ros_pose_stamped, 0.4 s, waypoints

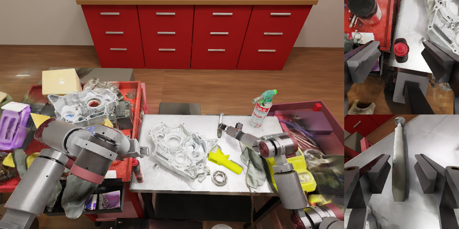R 630 -184 36, 75 20 -64, -18 -86 -47, 34. L 368 219 183, 37 7 -93, 19 -98 1, 58. Camera -7 45 857, 66 4 -75, 4 -100 -1
right_pose: {position: {x: 0.6297, y: -0.1842, z: 0.0356}, orientation: {x: -0.887, y: 0.180, z: -0.382, w: 0.189}}
right_gripper: {position: 0.0343}
left_pose: {position: {x: 0.3680, y: 0.2186, z: 0.1833}, orientation: {x: -0.977, y: -0.093, z: -0.190, w: 0.015}}
left_gripper: {position: 0.0582}

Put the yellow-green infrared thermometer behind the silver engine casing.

right_pose: {position: {x: 0.6403, y: -0.1904, z: 0.0709}, orientation: {x: -0.905, y: 0.148, z: -0.384, w: 0.105}}
right_gripper: {position: 0.0356}
left_gripper: {position: 0.0599}
